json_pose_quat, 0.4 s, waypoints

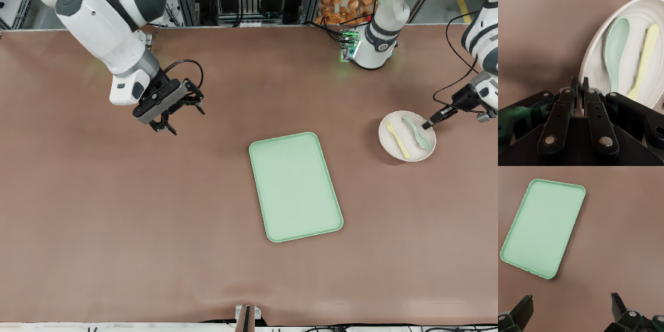R 480 -147 307, 17 37 -91, 53 -82 -23, 86. L 362 660 64, 23 -45 -86, 41 -76 50, 5. Camera 828 27 937, -34 -2 -94, 0 100 -2
{"right": {"position": [0.480, -0.147, 0.307], "rotation": [0.159, -0.944, -0.258, -0.132], "gripper": 0.086}, "left": {"position": [0.362, 0.660, 0.064], "rotation": [0.253, 0.936, 0.237, 0.059], "gripper": 0.005}}

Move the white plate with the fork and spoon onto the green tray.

{"left": {"position": [0.409, 0.513, 0.071], "rotation": [0.243, 0.916, 0.308, 0.083], "gripper": 0.000}}
